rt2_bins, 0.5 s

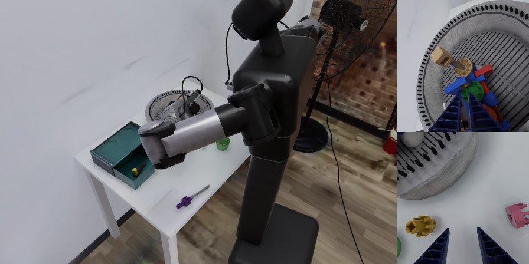R 213 -243 68, 58 17 -79, 3 -98 -19, 40. L 384 -52 153, 41 -71 -58, -84 -4 -54, 13. Camera -151 858 1044, 31 -65 -70, -90 -44 1

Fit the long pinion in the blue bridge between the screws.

0 122 144 129 122 75 180 159 128 128 128 128 128 128 226
